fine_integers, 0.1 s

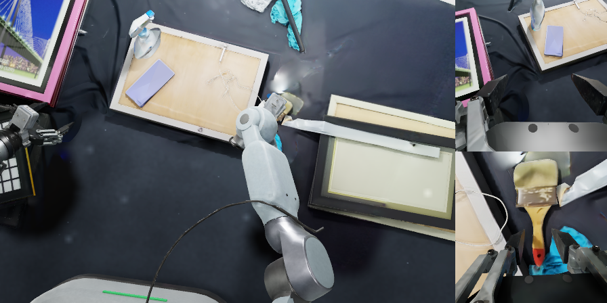R 548 -282 37, 23 -13 -97, -51 -86 0, 42. L 469 267 226, 63 -33 -70, -47 -88 0, 89. Camera 290 -197 1246, 13 2 -99, 13 -99 0
54848,-28185,3657,29399,-7998,3919,4210,46860,26690,22595,26580,-6638,11105,8854

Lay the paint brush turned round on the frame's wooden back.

55050,-28518,2055,29354,-8026,3846,4136,46849,26684,22581,26590,-6624,11130,8946
